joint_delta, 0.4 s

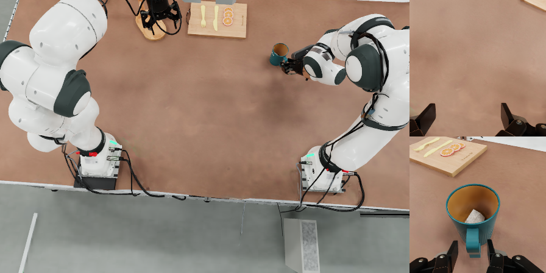R joints 42 15 -25 -145 148 150 -155, 496 -359 70, 62 40 -68, 53 -85 -2, 44. L joints 45 -19 -72 -112 -24 99 -40, 410 216 361, -12 -6 -99, 36 -93 2, 88. Camera -276 13 1204, 29 2 -96, 7 -100 0

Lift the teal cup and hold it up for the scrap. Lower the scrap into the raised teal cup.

R500479498491494511498521 L500500500500500500500501
